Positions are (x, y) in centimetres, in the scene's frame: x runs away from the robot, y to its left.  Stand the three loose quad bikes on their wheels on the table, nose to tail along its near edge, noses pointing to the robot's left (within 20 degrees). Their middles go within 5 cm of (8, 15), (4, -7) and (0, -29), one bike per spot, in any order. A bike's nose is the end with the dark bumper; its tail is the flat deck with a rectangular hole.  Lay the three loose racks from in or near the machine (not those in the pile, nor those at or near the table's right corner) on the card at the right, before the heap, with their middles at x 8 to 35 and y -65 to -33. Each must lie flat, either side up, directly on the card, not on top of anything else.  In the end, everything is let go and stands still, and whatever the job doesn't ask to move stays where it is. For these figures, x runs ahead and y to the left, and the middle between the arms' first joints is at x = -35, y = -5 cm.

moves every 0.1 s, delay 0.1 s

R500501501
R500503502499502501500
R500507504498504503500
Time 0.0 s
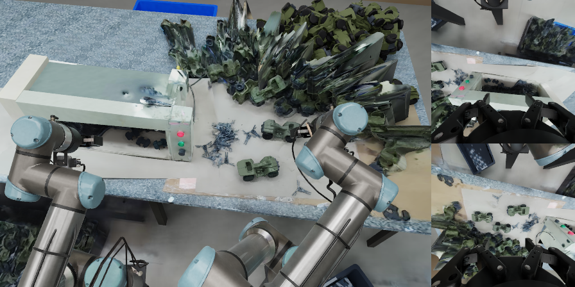C558 R577715396498588547400501493088 L396716387498588547400501495087

R500512507497507505500
R500518511496510507500
R500523514495512509500
R499528517494515510500
R498534519492518511500
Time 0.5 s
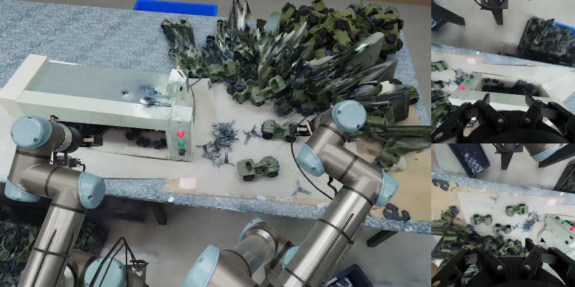C558 R577719398496590544400496501088 L396716387498588547400501495087

R496539521491521512500
R494544522490523513500
R491548523489525513500
R489552524488527513500
R486556524487528512500
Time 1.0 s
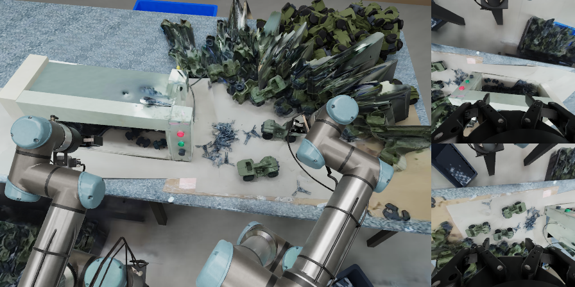C558 R576730405494593537404484523088 L396716387498588547400501495087

R483560524487530511500
R480563523486531510500
R477565521486532509500
R475566519486532508500
R472567516486532507500
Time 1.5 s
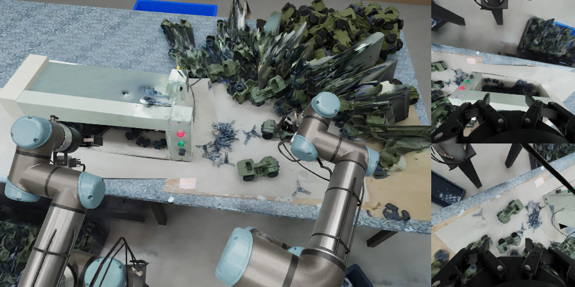C558 R570750412492597525420479557088 L396716387498588547400501495087

R471567513487532506500
R469567510487532504500
R469566508487532503500
R469564505488531501500
R469562502489529500500
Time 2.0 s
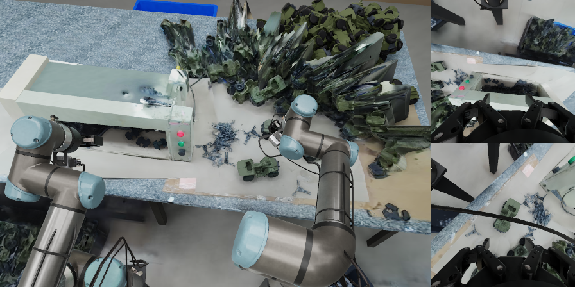C558 R563768416494599514442484580088 L396716387498588547400501495087

R470558500490527499500
R471555498491525499500
R473550496492523498500
R476545495493521498500
R479539494494519498500
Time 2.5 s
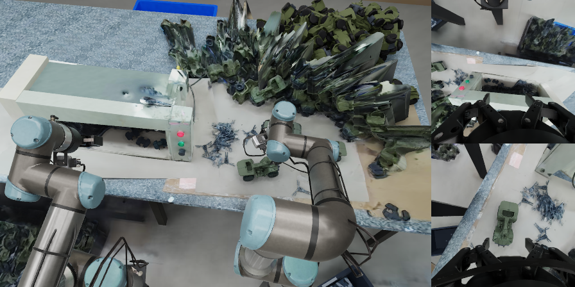C558 R553786416497600505469494595088 L396716387498588547400501495087

R482533495495516498500
R486527495496513498500
R490520496497509498500
R493513497498505499500
R496508498499503499500
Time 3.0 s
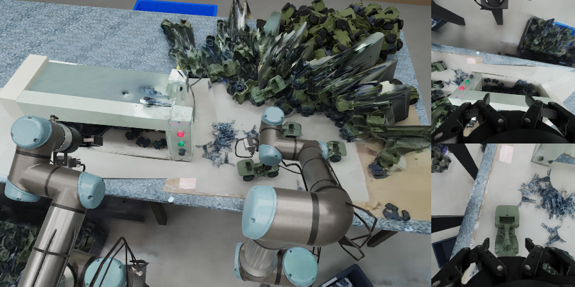C558 R549794415500600501482499598088 L396716387498588547400501495087

R498504499
R499502499
hold
hold
hold
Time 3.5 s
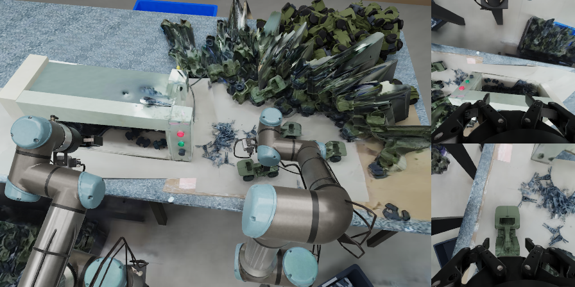C558 R549795414500600501484500599088 L396716387498588547400501495087

R499505501499500500489
R500508502499500500489
R500514503500499500478
R501518504500499500478
R501516503500499500488
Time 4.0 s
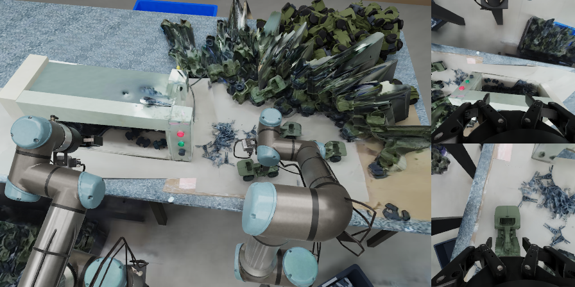C558 R549797415500600500484500599077 L396716387498588547400501495087

R500519502500499500478
R500520501500500500488
R500517501500500500489
R500514501500500500489
R500509500
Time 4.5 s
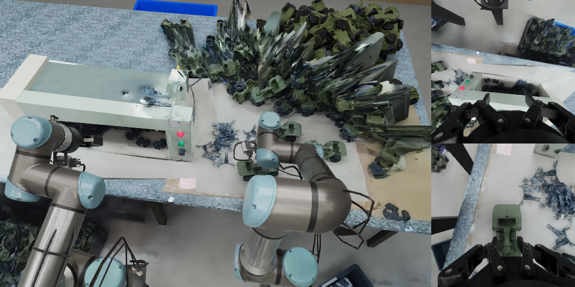C558 R549802415500600500483500599054 L396716387498588547400501495087

R500506500500500500460
R500505500500500500460
R500503500500500500460
R500502500
R500501500500500500463
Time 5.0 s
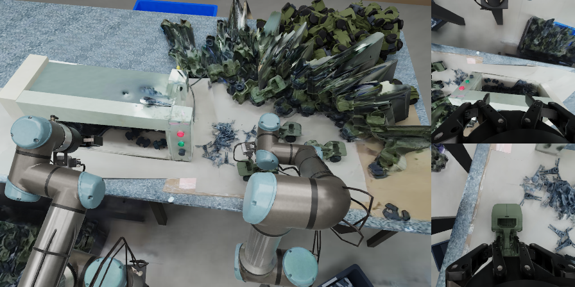C558 R549804415500600500483500599029 L396716387498588547400501495087

R500501500500500500479
R500501500500500500483
R500501500500500500482
R500501500500500500482
hold
R500496500
R500491500
R500479499
R500468500
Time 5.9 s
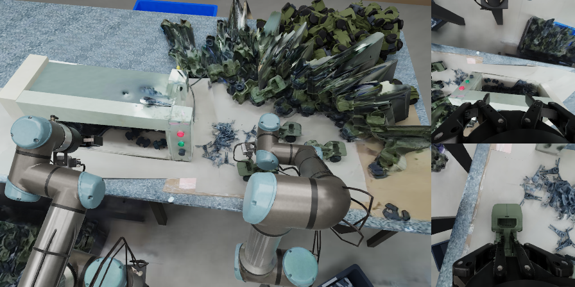C558 R549804415500600500483500599018 L396716387498588547400501495087

R500453501
R500442501
R500433501500492500490
R500428501500483500490
R500443501500484500490
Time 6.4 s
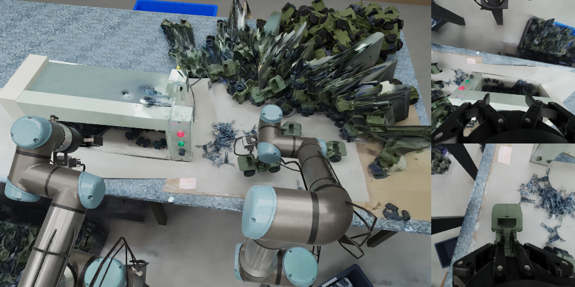C558 R549790415500600500481500598018 L396716387498588547400501495087

R500460500500487500490
R500476500500492500490
R500487500500496500490
R500493500
R500495501
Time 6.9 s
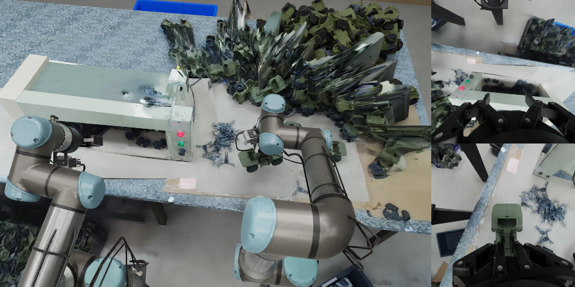C558 R549779415500600500470500595018 L396716387498588547400501495087

R500497501
R500497501
R500498501
R500498501
R500498501
R500498501
R500498501
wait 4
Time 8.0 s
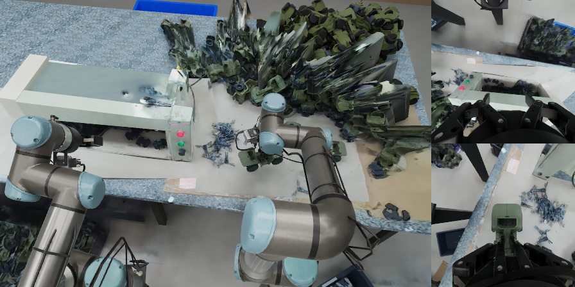C558 R549778415500600500469500595018 L396716387498588547400501495087

R500500500500499500490
R498501499500496500490
R495501499500493500490
R491502499500488500490
R487502499500483500490
R483503499500478500490
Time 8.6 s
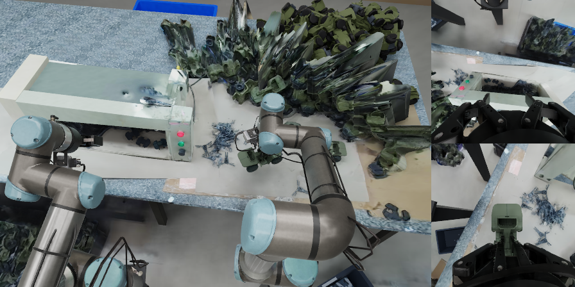C558 R548778415500600500464500593018 L396716387498588547400501495087

R480504499500473500490
R477504498500468500490
R473505498500464500490
R470505497500460500490
R467505496500457500490
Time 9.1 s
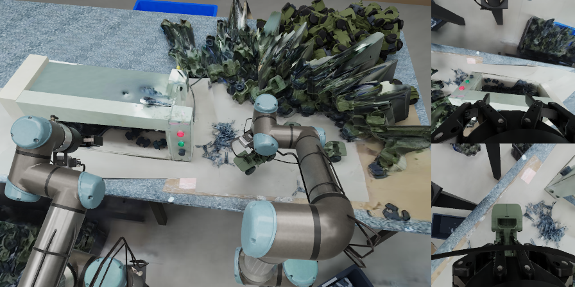C558 R541779415500600500439500579018 L396716387498588547400501495087

R465506495500454500490
R463506495500451500490
R462506494500448500490
R460506493500446500490
R459507491499445500490
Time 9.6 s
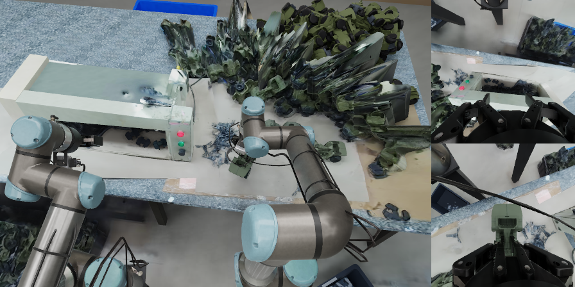C558 R531780413500600501409500541018 L396716387498588547400501495087

R458507490499444500490
R457507489499443500490
R457507488500443500490
R457507487500443500490
R458507486500443500490
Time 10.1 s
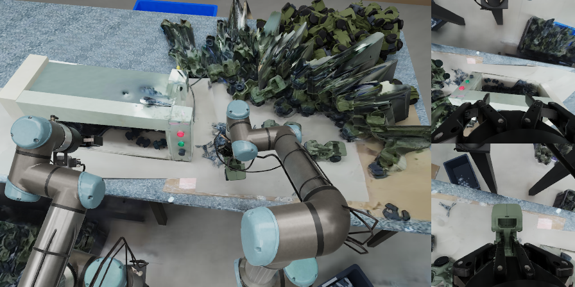C558 R518781410500600500401500484018 L396716387498588547400501495087

R459507485500444500490
R460507484500445500490
R462507484500447500490
R463507484500449500490
R465506484500451500490
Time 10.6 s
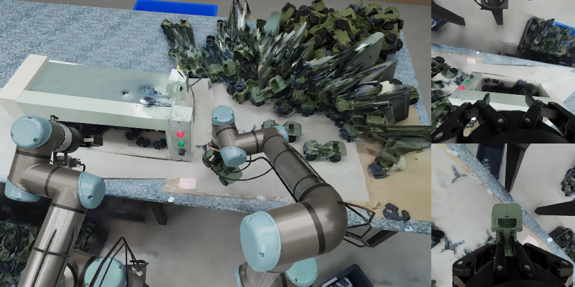C558 R506783406500600500426500432018 L396716387498588547400501495087

R467506484500454500490
R470506485500458500490
R472505486500461500490
R475505487499466500490
R479505488499470500490
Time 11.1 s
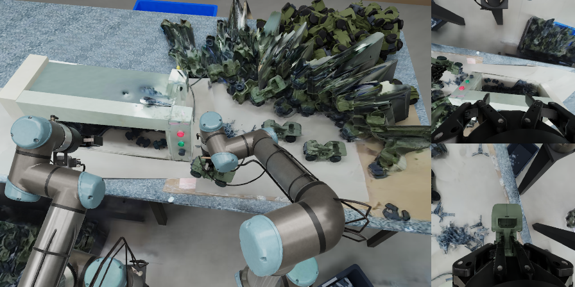C558 R497784401500600500465500406018 L396716387498588547400501495087

R482504490499475500490
R486504492500480500490
R490503494500486500490
R494503496500491500490
R496502498500495500490
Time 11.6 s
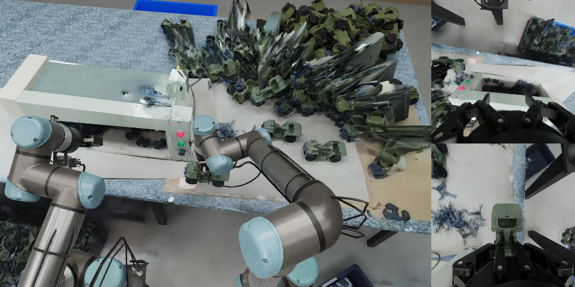C558 R492785398500600500489500401018 L396716387498588547400501495087

R498502498
R499502499
R500502499
R500502499
R500502500
R500502500
R500502500
R500502500
R500502500
R500502499
hold
R487503503
R451509510
R404520514
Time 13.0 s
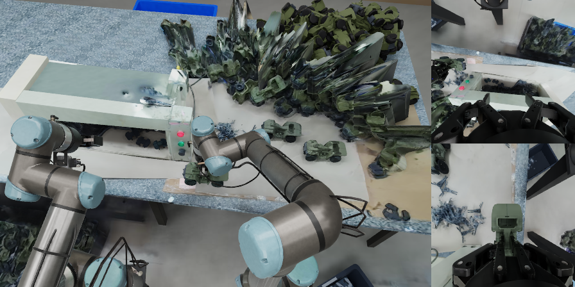C558 R490786398500600500493500400018 L396716387498588547400501495087

R360533511
R378530507
R369538496
R390535490
R419527490
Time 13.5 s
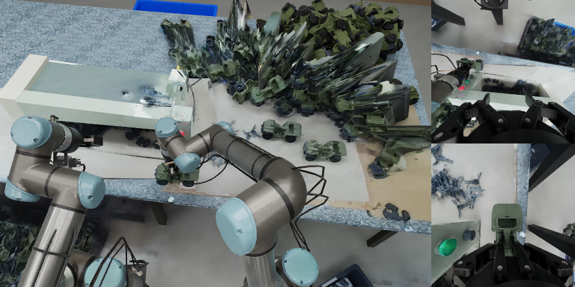C558 R457793401500600500493500400018 L396716387498588547400501495087

R448519491
R471511494
R486505497
R494502499
R497501500
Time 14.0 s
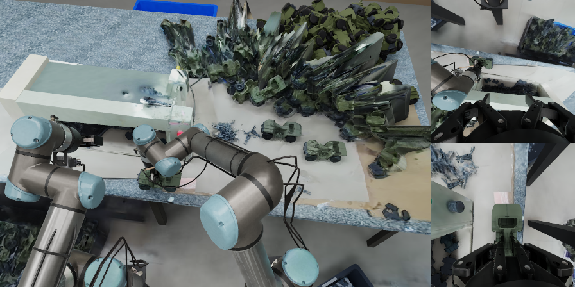C558 R441799398500600500493500400018 L396716387498588547400501495087

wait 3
R500504500
R500508500
R500511500
R501513499
R501513499500500500540
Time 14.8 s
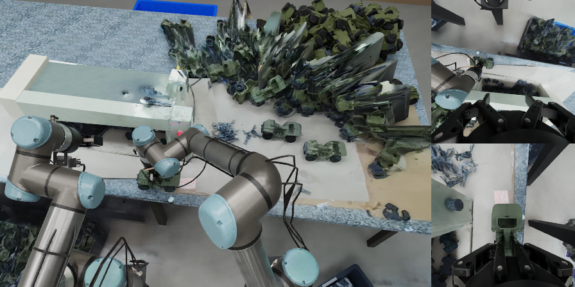C558 R440801399500600500493500400018 L396716387498588547400501495087

R501511499500500500540
R501508499500500500540
R501505499500500499540
R501503499499500499540
R501502499499500499540
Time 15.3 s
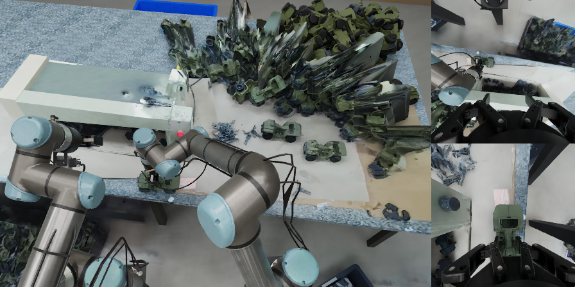C558 R440803399500600500493500400058 L396716387498588547400501495087

R501496499499500500530
R501489500500500500529
R501476500500500500518
R502463500
R512449499500502500500
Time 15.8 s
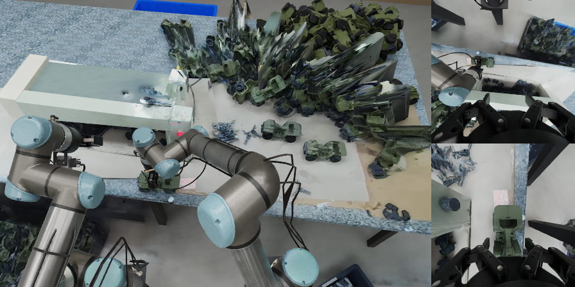C558 R440801398500600500493500400087 L396716387498588547400501495087

R523440498500504500500
R539438497500504500500
R551439496500503500500
R561444495
R568448494
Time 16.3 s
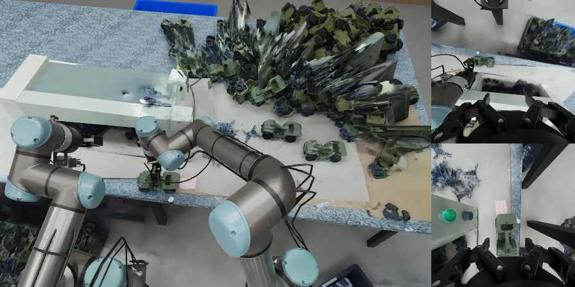C558 R448785398500600500490500400087 L396716387498588547400501495087

R571451493
R573452493
R573453493
R574453493
R556465494
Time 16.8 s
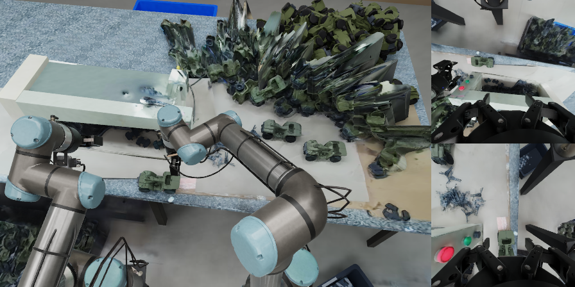C558 R468770397500600500490500401087 L396716387498588547400501495087

R539476495
R523487496
R512494498
R507497498
R504499499
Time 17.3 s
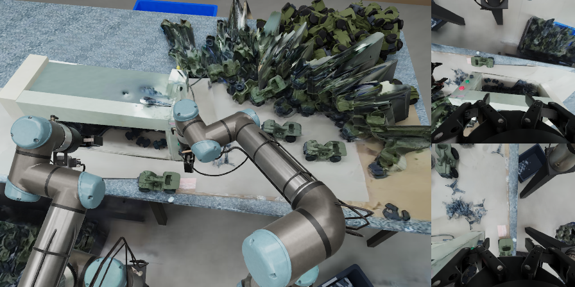C558 R479763396500600500490500401087 L396716387498588547400501495087

R503499499
R502500499
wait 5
R505502508
R518507530
R538515562
R566526597
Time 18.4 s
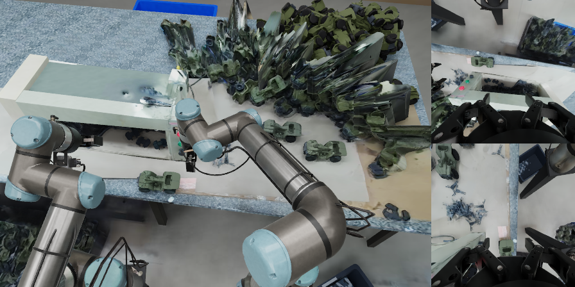C558 R482763397500600500490500401087 L396716387498588547400501495087

R559523586
R587532606500501500500
R569525580
R600534597
R580527574
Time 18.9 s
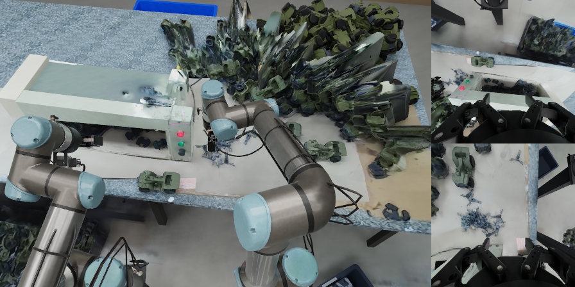C558 R501771424500600499489499401087 L396716387498588547400501495087

R614538588
R591530566
R623539575501501500500
R597531555
R624538558
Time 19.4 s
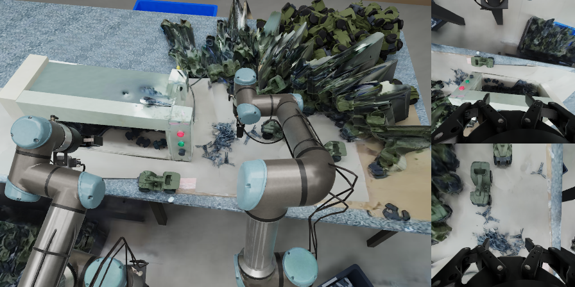C558 R531780447500600499489499401087 L396716387498588547400501495087

R595530542
R612535541
R613535534
R600531527
R574523519
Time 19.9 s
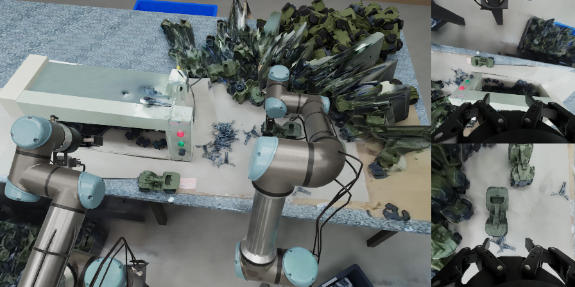C558 R563790461500600500488500401087 L396716387498588547400501495087

R546515511
R524508507
R512504504
R505502503
R502501502
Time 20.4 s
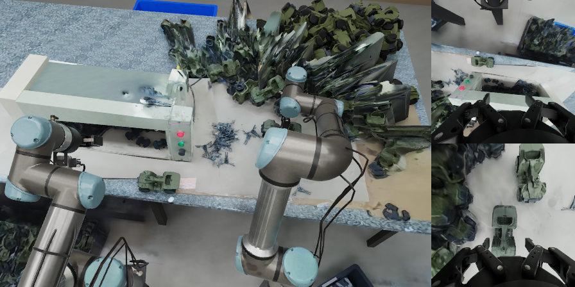C558 R578795464500600500488500401087 L396716387498588547400501495087

R501501502
R500501502
R500501502
hold
hold
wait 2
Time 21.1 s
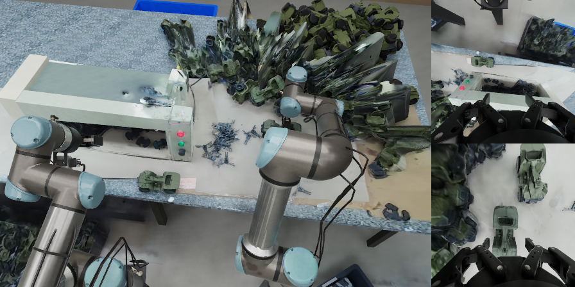C558 R578795465500600500488500401087 L396716387498588547400501495087

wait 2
R500503501500502500492
R500506502500502500492
R500507502500502500492
R500509503500502500484
R499510503500502500491
R499510502500502500491
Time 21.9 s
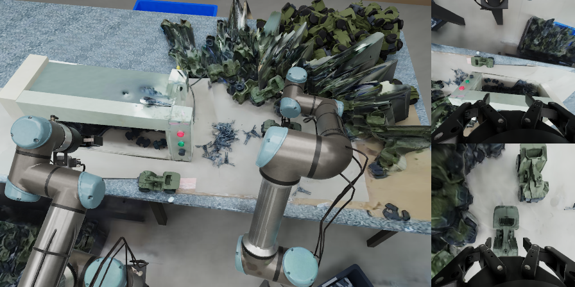C558 R578797466500600500486500401079 L396716387498588547400501495087

R499509502500502500491
R499509501499501500491
R499509500499501500491
R499509500499500500492
R500508500
